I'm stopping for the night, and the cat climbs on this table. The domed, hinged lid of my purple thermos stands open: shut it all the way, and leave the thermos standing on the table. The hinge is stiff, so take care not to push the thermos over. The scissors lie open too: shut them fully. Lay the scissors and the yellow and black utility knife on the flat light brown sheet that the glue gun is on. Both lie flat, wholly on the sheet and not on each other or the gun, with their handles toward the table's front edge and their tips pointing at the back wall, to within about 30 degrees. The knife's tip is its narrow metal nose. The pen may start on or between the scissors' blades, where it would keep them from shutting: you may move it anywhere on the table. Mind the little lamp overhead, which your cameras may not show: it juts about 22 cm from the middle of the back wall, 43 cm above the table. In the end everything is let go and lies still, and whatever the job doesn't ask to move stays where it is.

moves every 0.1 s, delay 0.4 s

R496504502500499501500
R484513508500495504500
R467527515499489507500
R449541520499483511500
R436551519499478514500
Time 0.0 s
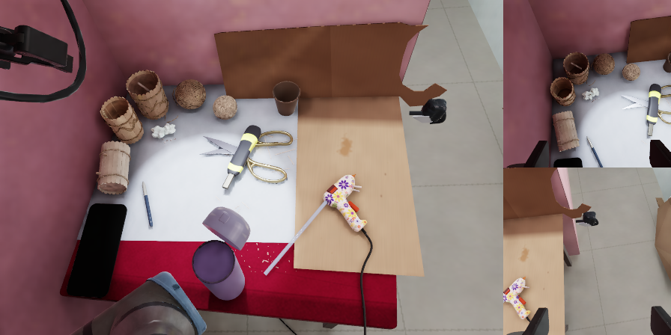C561 R600586305506588547599501485088 L425583334508587549599500485088

R427556514500475517500
R422557506501472518500
R421555496502471520500
R424550485503471520500
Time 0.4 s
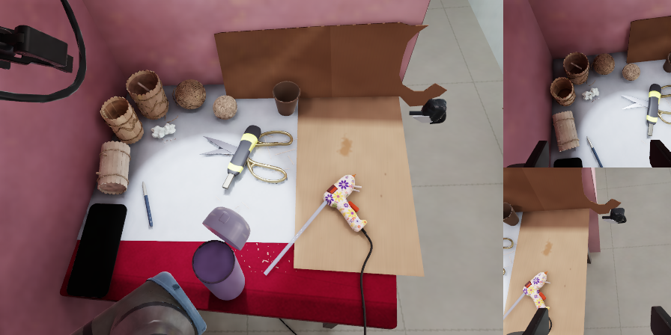C561 R585599311487588546599513504088 L425583334508587549599500485088

R432542474504472520500
R441534466505474519500
R452526463505477518500
R462518464505481515500
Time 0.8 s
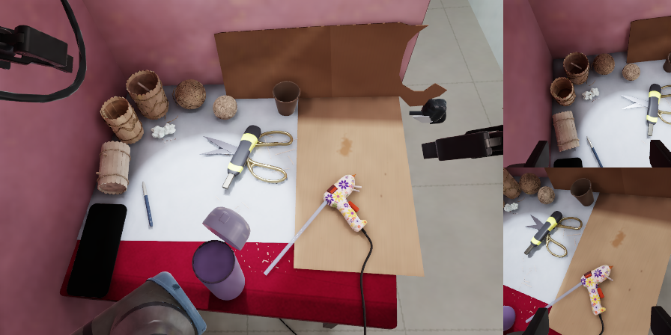C561 R557619311451579537585536538088 L425583334508587549599500485088

R473511469504486512500
R484506479502491508500
R493503491501496504500
R498501498
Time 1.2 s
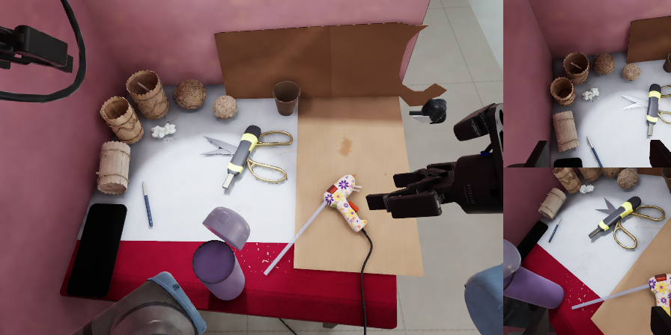C561 R538629299425562523560549563088 L425583334508587549599500485088

hold
hold
hold
hold
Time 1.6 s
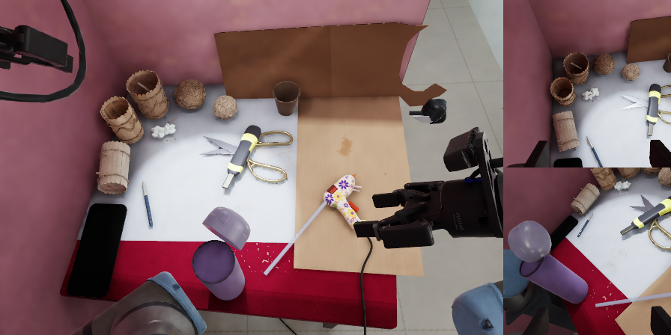C561 R533630294420556519552551569088 L425583334508587549599500485088

R499501501
R495503503501498500500
R490506505503496500500
R484508507506494500500
R479510508508493500500
R475514508509492500500
R471517507509490501500
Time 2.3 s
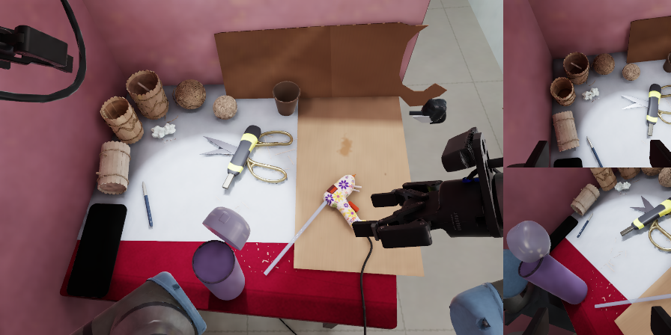C561 R532632295419556518551550570088 L425583334508587549599500485088

R467519505511489502500
R464521502511488502500
R463522498512488503500
R463523494512488503500
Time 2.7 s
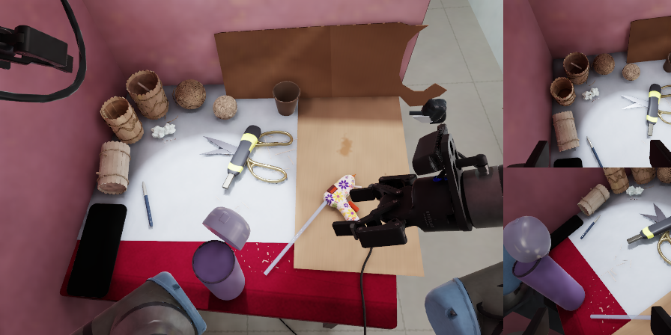C561 R523636298418554516543542580088 L425583334508587549599500485088

R464524490513488503500
R465523486513488503500
R467522483512488504500
R470521480512489504500
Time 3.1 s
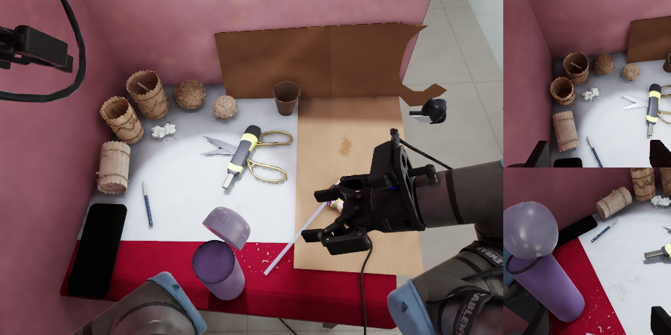C561 R510644298414549511529530591088 L425583334508587549599500485088

R474520479511489504500
R478518478510490504500
R481515478509491504500
R485512479507493504500
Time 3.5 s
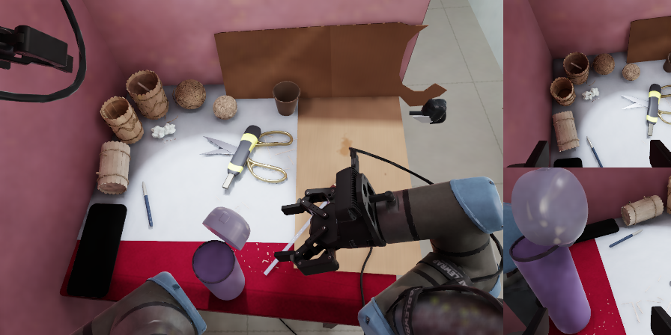C561 R498652292410544505514516598088 L425583334508587549599500485088

R489510483506494503500
R492508487504496502500
R495504491503497501500
R498502497
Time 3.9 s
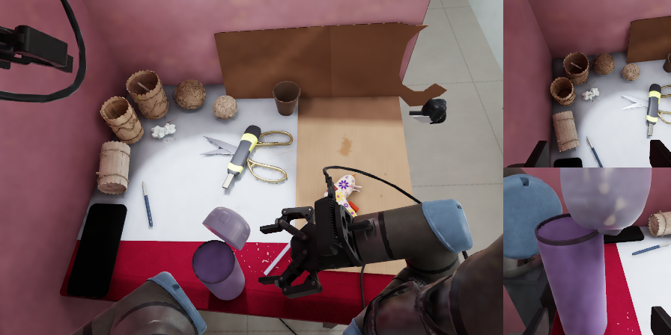C561 R490657285408539500502504600088 L425583334508587549599500485088

hold
hold
hold
hold
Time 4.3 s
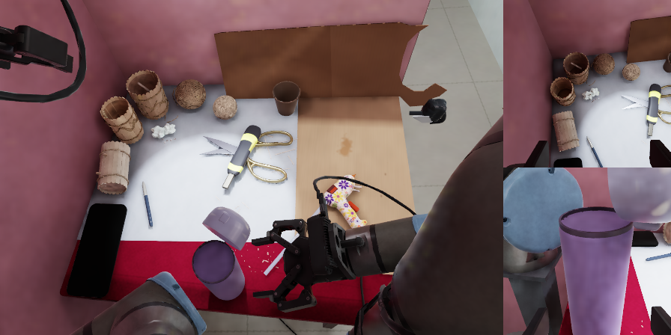C561 R488659281407538498498500600088 L425583334508587549599500485088

L503502500499500499500
L512507500496501498500
L525514500492503496500
L538520499487505495500
L549526495483506495500
L558530491480507497500
L565533485478508500500
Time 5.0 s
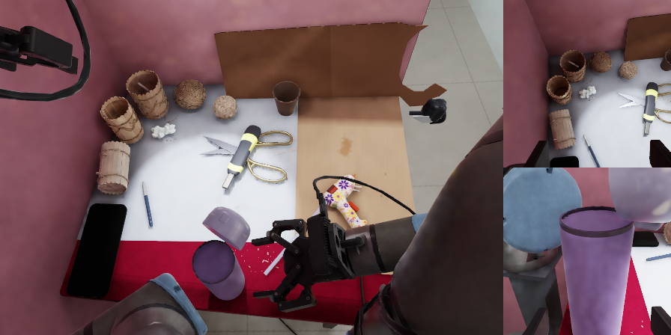C561 R488659281407538498498500600088 L429585334510589545599497484088

L568534479477508503500
L568535471477509506500
L565534466478509510500
L560531463481510512500
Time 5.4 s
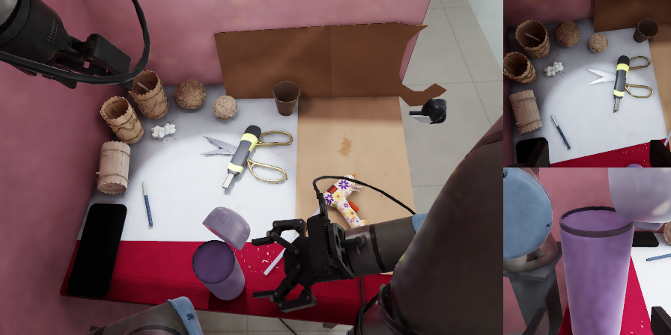C561 R488659281407538498498500600088 L449596331517596521597488477088

L553527462484510514500
L545523463487510514500
L536519468490508514500
L526514475494506511500
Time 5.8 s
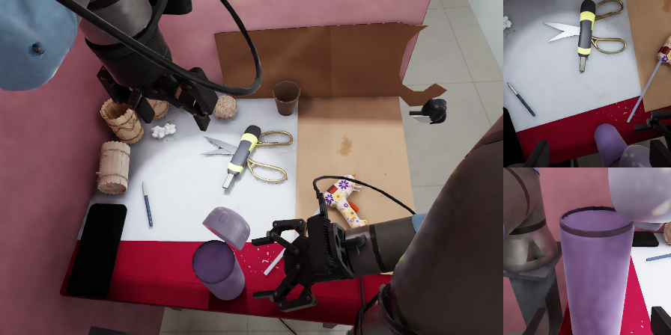C561 R488659281407538498498500600088 L473609319507599492595491469088

L516508484497504507500
L507503493499502503500
L502500499
hold
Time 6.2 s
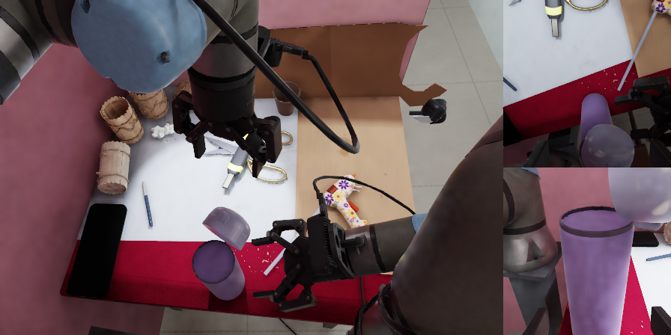C561 R488659281407538498498500600088 L487616307488597479591502460088

hold
hold
R496501499 L500503499500500500482
R493503499 L500506498500500500482
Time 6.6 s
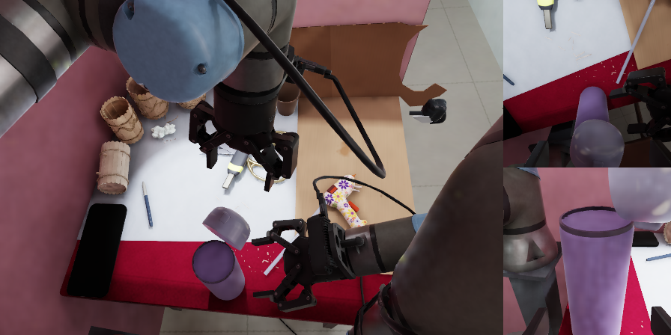C561 R488659281407538498498500600088 L489617305485596478591504458088

R490504500 L500508497500500500465
R490504500 L501508497500500500480
R489504500 L501508497500500500466
R490504499 L501508497500500500480
R490504500 L501508497500500499465
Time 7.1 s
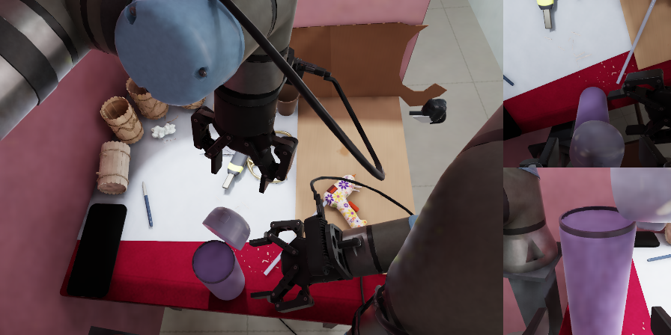C561 R486660281407538498498500600088 L489618304485596478591504458070

R490504499 L501508497500500499480
R489504500 L501508497500500500466
R490504499 L500508497500500500480
R490503500 L501508497500500500483
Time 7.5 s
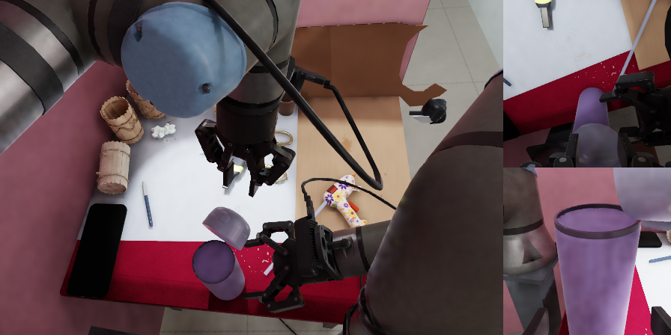C561 R483662281407538498498500600088 L489621303485596478591504458035

R490503499 L501509497
R489503499 L501508497
R489504499 L501509497
R490504499 L501508497
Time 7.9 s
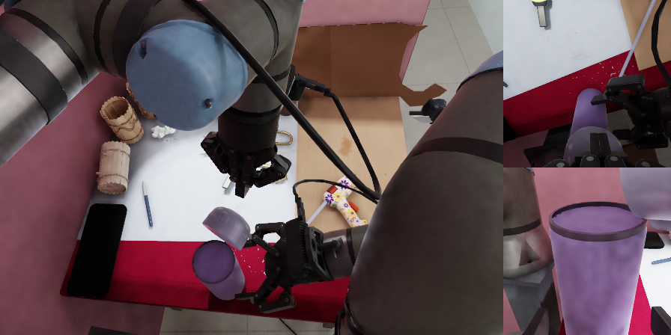C561 R479663281407538498498500600088 L489624302486597478591504458000

R490504500 L501508497
R494502499500500500460 L501508497
R496501500500500500460 L501509497
R500500499500500500460 L499503495
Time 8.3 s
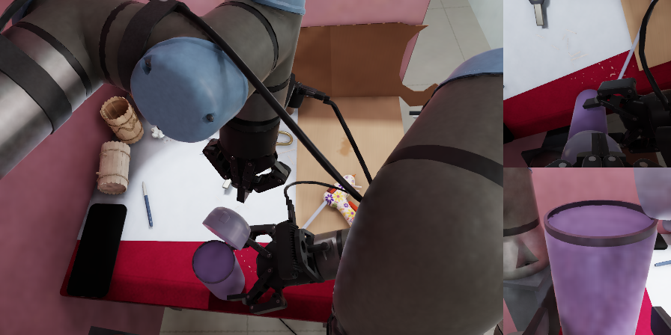C561 R475665281407538498498500600088 L489627302486597478591504458000

R500500500500500500460 L497497494
R500500500500500500460 L496493493
R500500500500500500460 L496493493
L496493493
